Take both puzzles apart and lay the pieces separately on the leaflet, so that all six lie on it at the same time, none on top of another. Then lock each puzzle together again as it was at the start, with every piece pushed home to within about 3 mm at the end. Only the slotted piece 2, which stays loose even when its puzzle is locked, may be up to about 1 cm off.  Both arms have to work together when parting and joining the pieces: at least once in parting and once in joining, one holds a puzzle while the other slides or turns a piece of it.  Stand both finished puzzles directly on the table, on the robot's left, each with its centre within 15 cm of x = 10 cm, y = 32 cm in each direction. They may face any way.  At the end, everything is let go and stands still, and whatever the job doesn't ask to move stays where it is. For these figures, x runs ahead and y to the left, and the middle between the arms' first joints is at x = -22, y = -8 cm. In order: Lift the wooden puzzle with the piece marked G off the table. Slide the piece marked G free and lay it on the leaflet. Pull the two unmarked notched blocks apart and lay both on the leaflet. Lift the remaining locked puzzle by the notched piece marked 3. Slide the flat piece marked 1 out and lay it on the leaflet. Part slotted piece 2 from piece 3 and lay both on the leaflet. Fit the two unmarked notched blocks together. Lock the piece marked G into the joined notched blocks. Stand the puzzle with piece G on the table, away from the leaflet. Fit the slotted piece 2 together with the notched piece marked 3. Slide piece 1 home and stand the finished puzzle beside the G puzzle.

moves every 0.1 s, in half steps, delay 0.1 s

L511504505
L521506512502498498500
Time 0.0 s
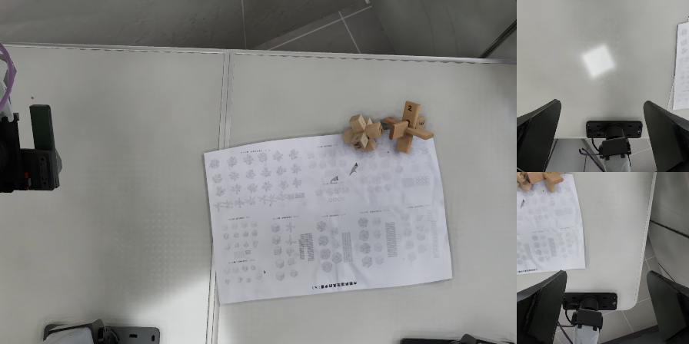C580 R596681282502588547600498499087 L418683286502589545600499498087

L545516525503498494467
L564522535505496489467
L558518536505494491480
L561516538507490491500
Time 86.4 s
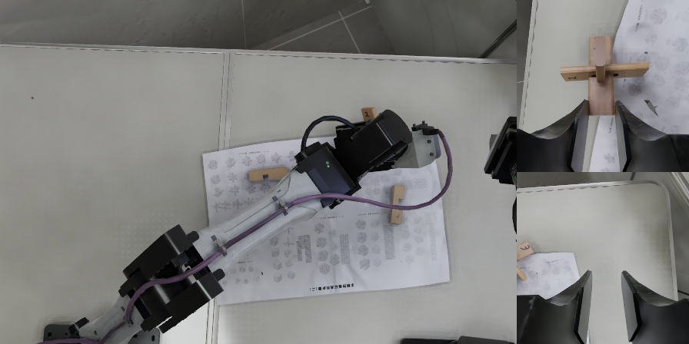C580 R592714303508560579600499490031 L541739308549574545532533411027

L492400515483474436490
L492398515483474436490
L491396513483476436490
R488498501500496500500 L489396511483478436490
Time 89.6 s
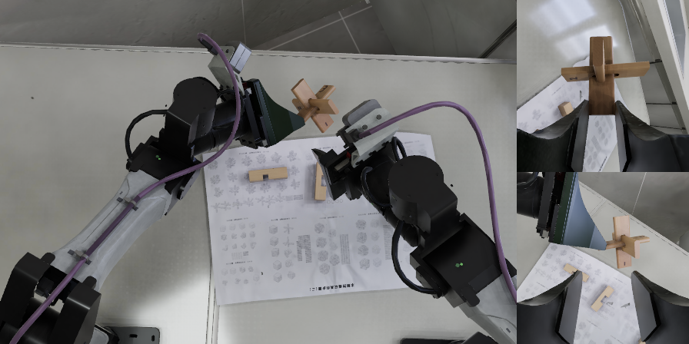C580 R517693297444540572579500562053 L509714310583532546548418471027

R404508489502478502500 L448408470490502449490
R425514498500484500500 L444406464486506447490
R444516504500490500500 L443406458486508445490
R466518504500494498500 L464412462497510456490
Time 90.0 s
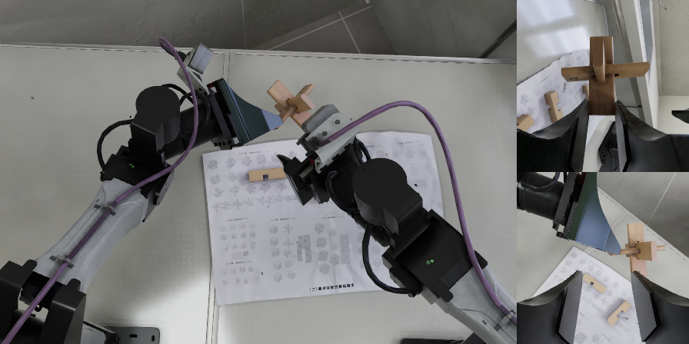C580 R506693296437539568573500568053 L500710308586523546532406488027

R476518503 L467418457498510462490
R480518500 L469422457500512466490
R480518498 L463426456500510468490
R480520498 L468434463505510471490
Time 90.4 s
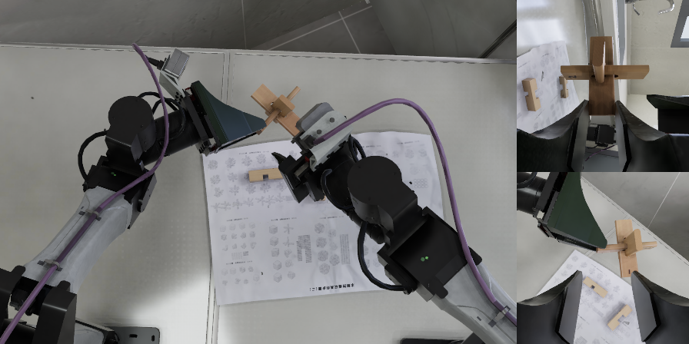C580 R506692296437538568573499568053 L495706305588515545518402499027

R482522498496496496500 L474438463507510475490
R482522498496496496500 L478442464510510479490
R482522498496496496500 L478446464510510481490
R482524498496496496500 L478446466510510483490
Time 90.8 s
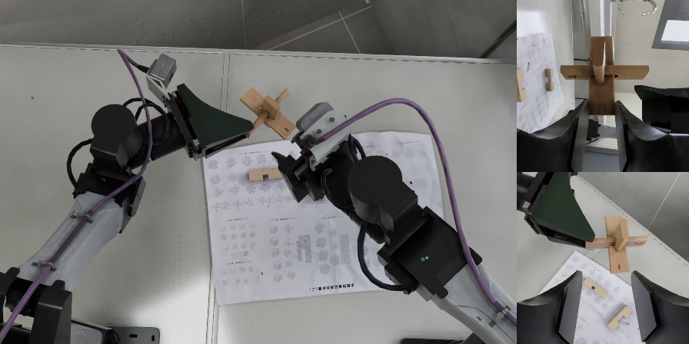C580 R505692296437537568573499568053 L492705304590510543509401505027

R482526498496496496500 L478446466510508485490
R485522496 L478450466513508487490
R487516495 L480452464513508487490
R487514495 L484456468515508490490
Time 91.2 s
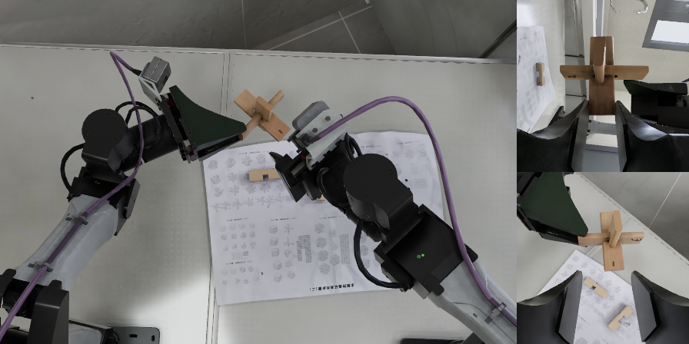C580 R505693297437538567573500569053 L489703302590508542504401509027

R487514495 L489458471515506492490
R489514495 L491458473519506494490
R489514495 L491460475519506494490
R489514495 L491462475520506496490
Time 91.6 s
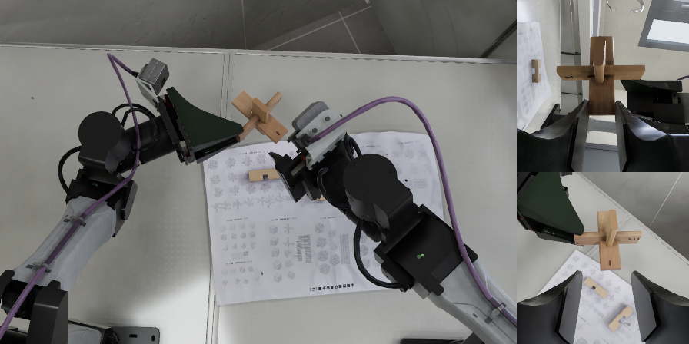C580 R505693296437538567573500569053 L489702302591507541503401510027

R489514495 L491464477520506496490
R490514497 L491464477518504496490
R490514497 L491464477518504496490
R494514499 L491464477518504496490
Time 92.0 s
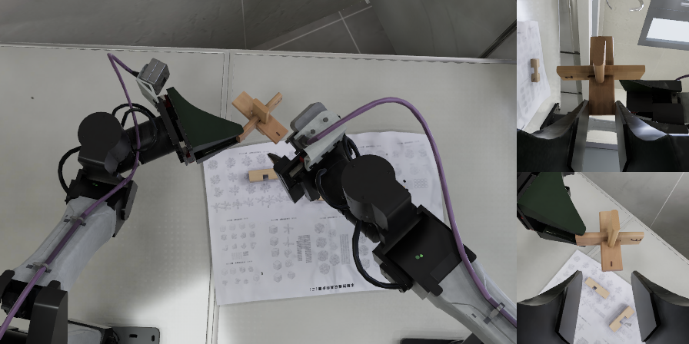C580 R504693296436539567572500569053 L489702302591506541502401510027

R496510498 L491464477518504496490
R496510498 L491464477518504496490
R496510498 L491464477518504496490
R496510498 L492468481518504496490
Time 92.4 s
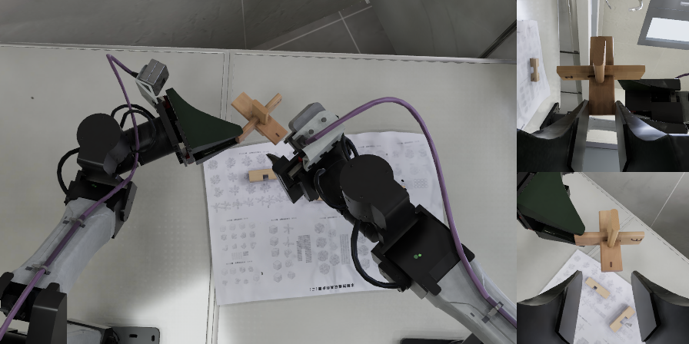C580 R504693296436539566572500570053 L489700300591505541502400508027

R498510500 L497480488514504496490
R498510500 L497494494506502499490
R498510500
R498510500 L500504498
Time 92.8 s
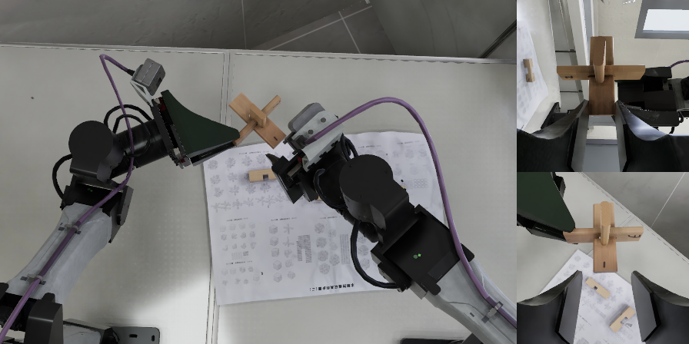C580 R503694296436539566572500570053 L488697299592501540500400502027

R498510500 L500504500
R498508498
R500506498 L500504500
R500506498
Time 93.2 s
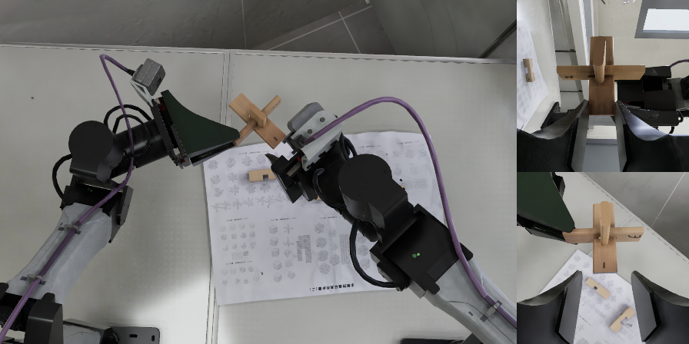C580 R503694296436539566572500570053 L488697299592501540500400502027

R500508498
R500506500 L498504500
R500506498
R500506498
R500506498
R500506500
R500508500
R500506498
R500506498
R498508500502500496500
R494508503503498494500
R491510509509496489500
R488510515511496487500
R486506520513498489500
R486498520511500493500
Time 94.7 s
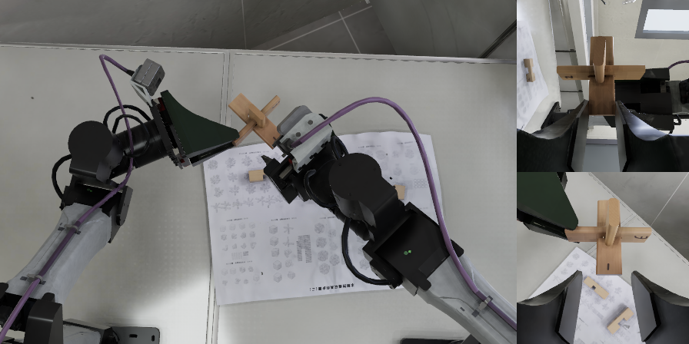C580 R501697297435541564569494572053 L488697299592501540500400502027

R488494521509500495500
R490492523508502497500
R492494523508504497500
R494496519506504499500
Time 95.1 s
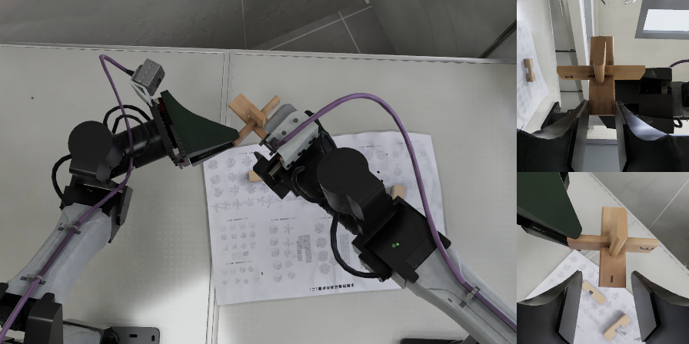C580 R498698298435541564567491574053 L488697299592501540500400502027

R498496516504506500500
R498494516504506500500
R500492514504506500500
R501490512504506500500
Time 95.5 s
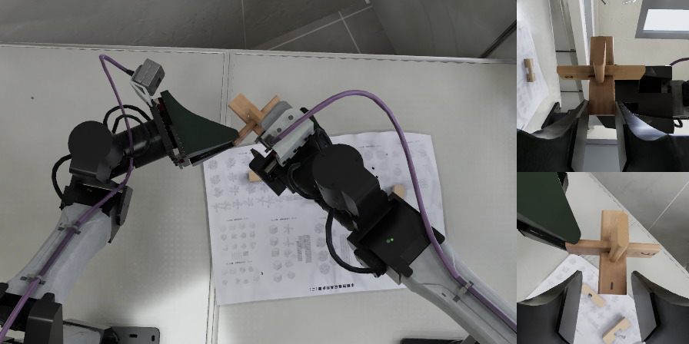C580 R497698299435540564567491574053 L488697299592501540501400502027

R503492512504506500500
R503492510504506500500
R503494512504506500500
R505494509504506500500
R505494509504506500500
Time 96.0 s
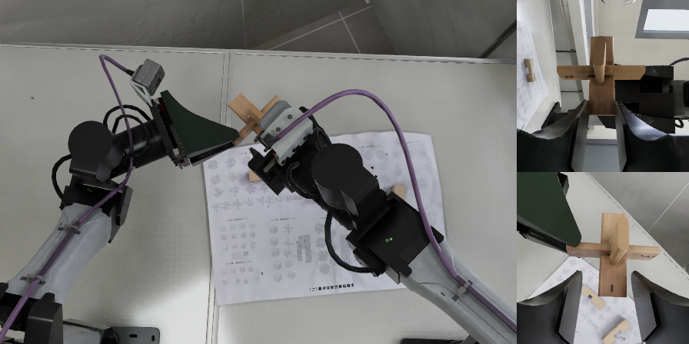C580 R497698300435540564567491574053 L488697299592501540501400502027

R505496509504506498500
R505496509502506498500
R505496509502506498500
R505496509502506498500
R507498509502506498500
R507498509502506498500
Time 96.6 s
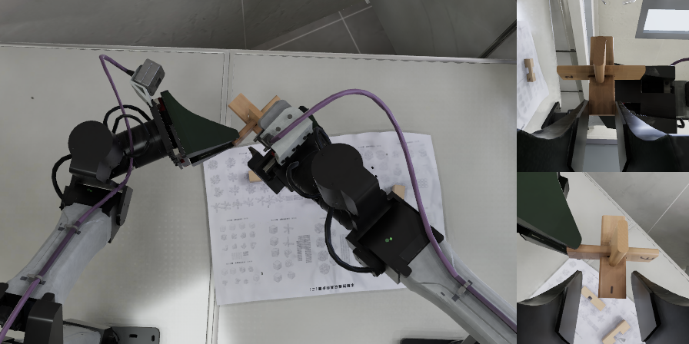C580 R497697300435539565567491573053 L488698299592501540501400502027

R507500507
R507500507
R507500507
R507500507
R507500507
R505500506
R504500504
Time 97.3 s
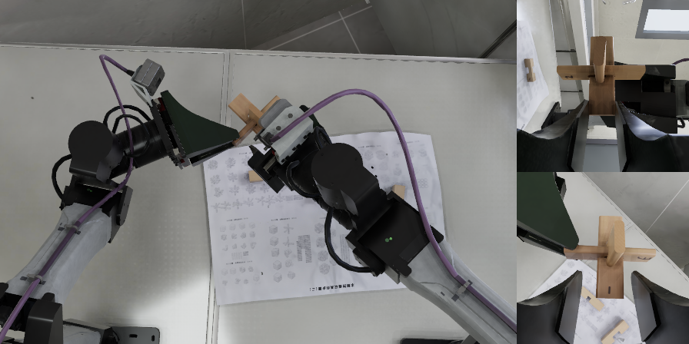C580 R497697300436539566568490572053 L488698299592501540501400502027

hold
hold
hold
R500500500500500500460
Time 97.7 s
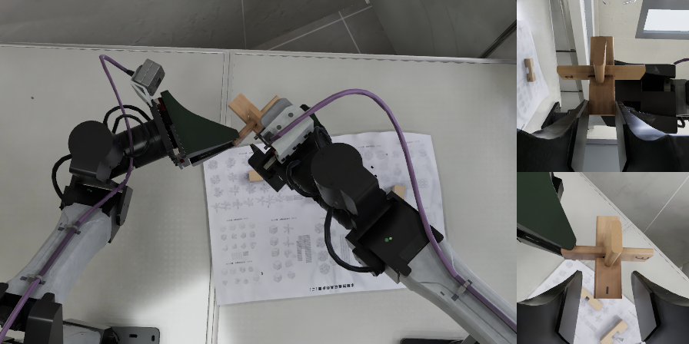C580 R497697301436539566569490572053 L488698299592501540501400502027

R500500500500500500460
R500500500500500500463
R500500500500500500472
R500500500500500500472
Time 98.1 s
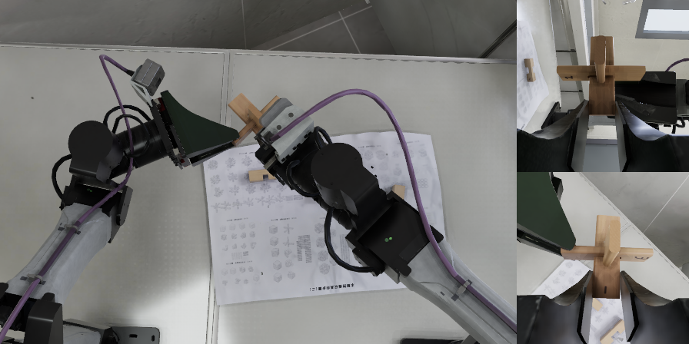C580 R498697301436539566569489572028 L488698299592501540501400502027

R500500500500500500472
R498500498 L502500500
R498500496498500502490 L502500502
R493500493496500504490 L504500504
R489498487495498507490 L507500505
R484498482491498511490 L511500509
R479498476489498513490 L513500513
R475498471488498515490 L516500516
R472498469488496515490 L514500521
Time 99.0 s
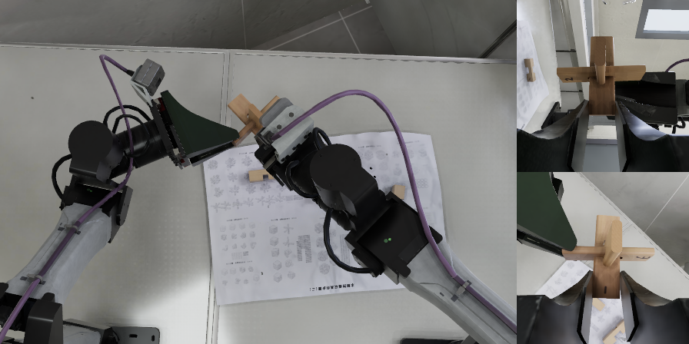C580 R497698300437539567570492570028 L488698299592501540501400502027

R472498469488494515490 L514500521
R472498469490492515490 L514498521
R475498473491492513490 L512498517
R479498476493490511490 L512498515
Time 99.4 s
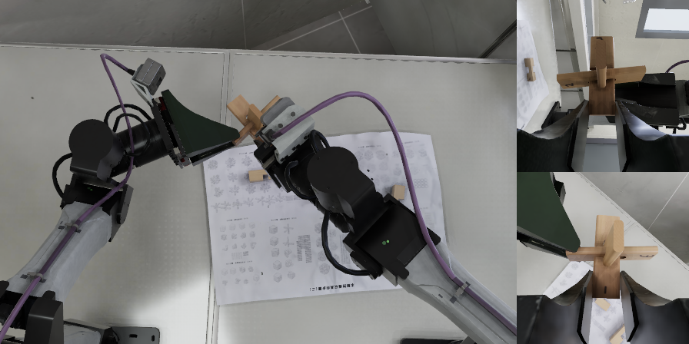C580 R496698300438539568572496569028 L488698299592502539501400502027

R486498481493490511490 L507498509
R491502487495490511490 L503498506
R493506491495490509490 L500498502
R497510494495490509490 L498498500
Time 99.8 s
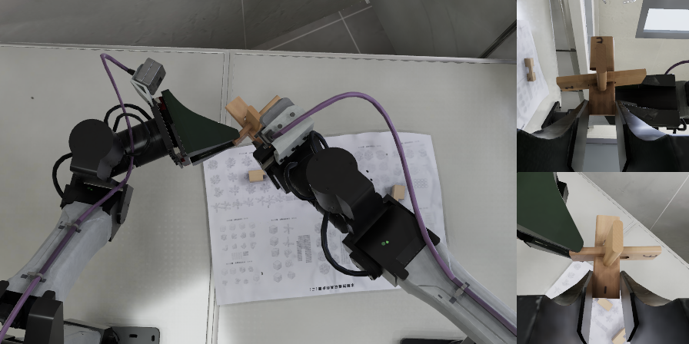C580 R496698299437539567572496570028 L488698299592502539501400502027

R497512494495492509490
R495516492495492509490 L500498498
R497522492495492509490
R497522492495492507490
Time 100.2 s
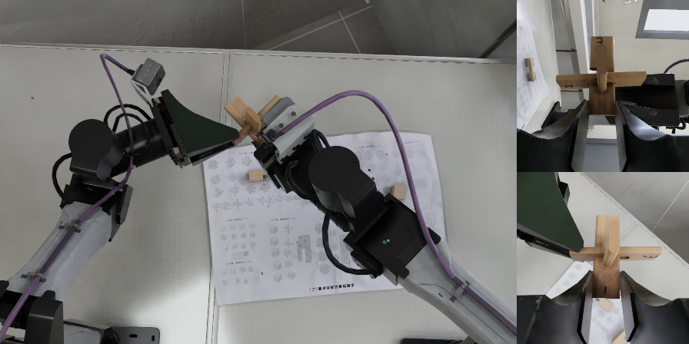C580 R496698299435538566571497571028 L488698299592502539501400503027

R499522494495494507490 L502496498
R499520492494494505490 L502494498
R499518492494496505490 L502494498
R499518492494496505490 L504492498
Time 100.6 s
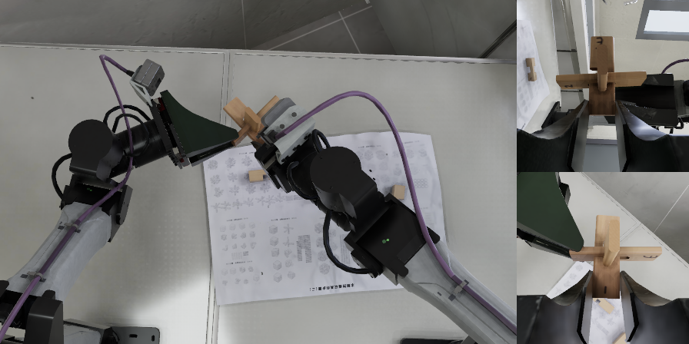C580 R496698299435538566570498571028 L488699299592502540501400503027

R499518492494496505490 L504492498
R501518494494496505490 L502492498
R501518494494496505490 L504492498
R501518492494496505490 L504492498
R501518492494496505490 L504492498
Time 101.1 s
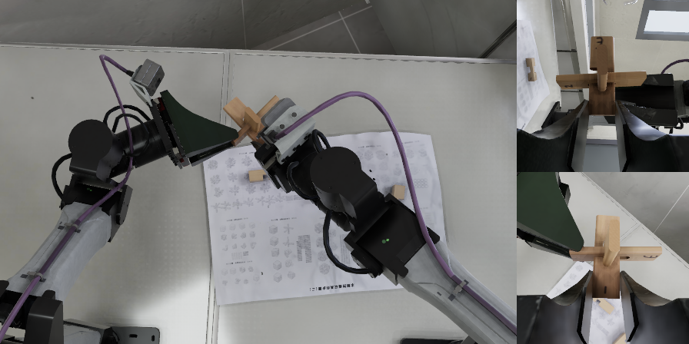C580 R496698300435537566570498571028 L488699299592502540501400503027

R501518492494496505490 L504492498
R501518492494496503490 L504492498
R501516492494496503490 L502492498
R501518492492496503490 L502494498
